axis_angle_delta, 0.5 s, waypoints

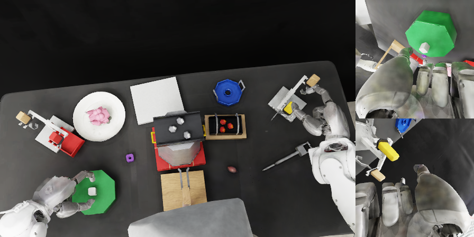R 472 -385 192, 75 44 -50, -50 86 0, 48, tips -45 -67 200, -44 -125 200, -19 -77 100, 0 -79 94, 19 -84 81. L 330 262 84, -3 -50 -87, 100 -6 0, 48, tips -47 71 199, -46 129 200, -17 76 101, 2 78 95, 21 81 85. Camera 181 25 1073, 32 -5 -95, -16 -99 0

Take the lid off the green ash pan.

right position: 0.0 0.0 0.0; rotation: -0.79 0.21 0.58 0.1; gripper: 4.7; index: 0.0 0.0 0.0
left position: 0.1 0.1 -2.8; rotation: -0.43 -0.64 0.64 0.1; gripper: 4.7; index: 0.0 0.0 0.0
